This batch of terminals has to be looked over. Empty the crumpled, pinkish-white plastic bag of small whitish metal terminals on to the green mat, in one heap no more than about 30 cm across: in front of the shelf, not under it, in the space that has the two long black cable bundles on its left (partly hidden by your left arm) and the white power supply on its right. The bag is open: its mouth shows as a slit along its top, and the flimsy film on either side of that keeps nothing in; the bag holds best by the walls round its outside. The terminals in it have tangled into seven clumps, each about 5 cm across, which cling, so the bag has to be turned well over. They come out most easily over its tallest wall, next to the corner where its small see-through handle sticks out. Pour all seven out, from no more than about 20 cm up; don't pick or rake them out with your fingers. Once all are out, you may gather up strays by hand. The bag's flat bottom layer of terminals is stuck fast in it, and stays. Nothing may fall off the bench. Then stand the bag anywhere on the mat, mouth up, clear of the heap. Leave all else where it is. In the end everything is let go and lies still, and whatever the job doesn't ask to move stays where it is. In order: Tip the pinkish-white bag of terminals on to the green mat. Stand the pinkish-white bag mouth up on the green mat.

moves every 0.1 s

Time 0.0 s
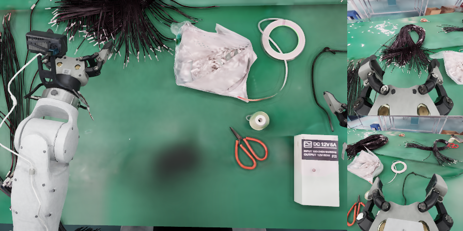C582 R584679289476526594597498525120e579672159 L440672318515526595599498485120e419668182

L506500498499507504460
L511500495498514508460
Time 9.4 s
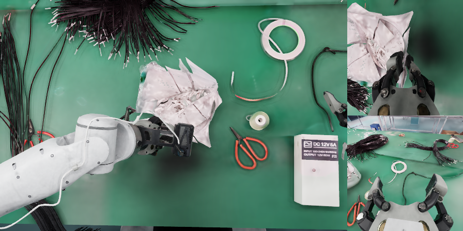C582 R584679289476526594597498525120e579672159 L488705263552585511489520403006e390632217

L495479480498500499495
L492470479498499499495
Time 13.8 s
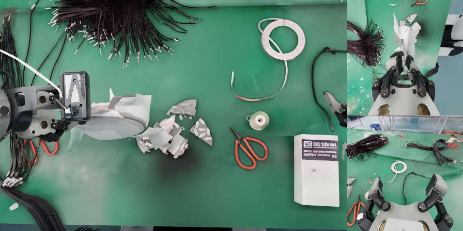C582 R584679289476526594597498525120e579672159 L452644271551586511509507401006e373603202

L472505517500495500495
L470509518500496500495
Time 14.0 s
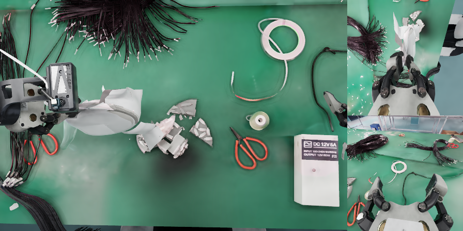C582 R584679289476526594597498525120e579672159 L446645275550585513513508401006e372603201

L472509516500496500495
L474511516499496500495
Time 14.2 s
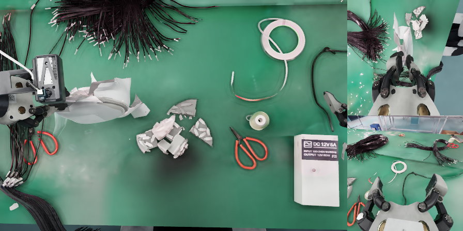C582 R584679289476526594597498525120e579672159 L442646277550585514514508401006e372603200

L475512515499496500495
L477512514500496500495
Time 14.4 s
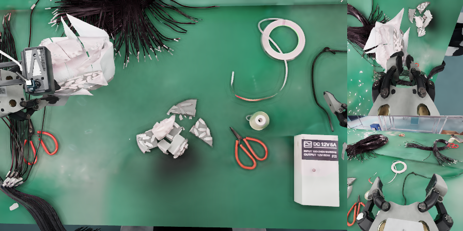C582 R584679289476526594597498525120e579672159 L436648280550585515517508402006e372603200

L486509507
L488508505
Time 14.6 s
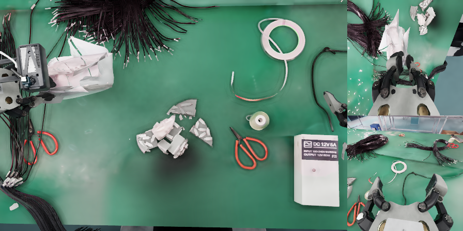C582 R584679289476526594597498525120e579672159 L433650282549585516518508402006e372604200

L488507506499498500495
L488508507
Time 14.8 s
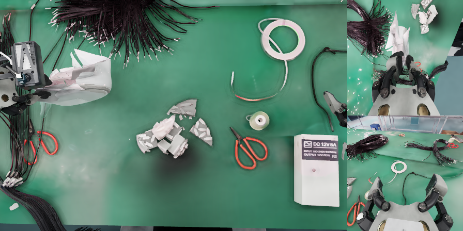C582 R584679289476526594597498525120e579672159 L431651284549585517520508402006e372604200

L491507505
L493506504
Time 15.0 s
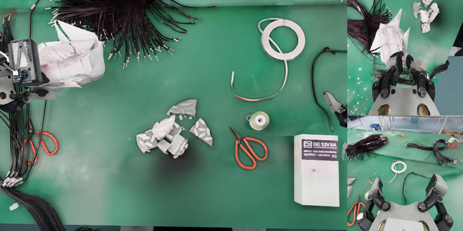C582 R584679289476526594597498525120e579672159 L429652285549585517520508402006e372604200

L493506503
L493505503500499500495
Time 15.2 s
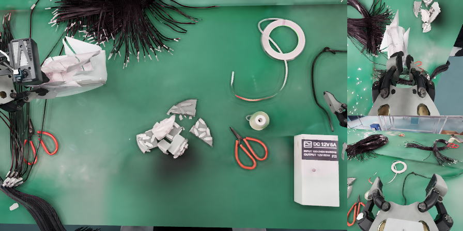C582 R584679289476526594597498525120e579672159 L429653285549585517521508402006e372603200

L492504503
L492504504
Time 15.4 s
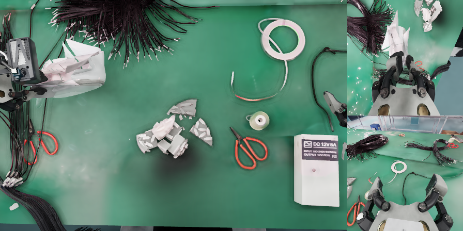C582 R584679289476526594597498525120e579672159 L428654286549585518521508403006e372602200

L494503502
L495501501
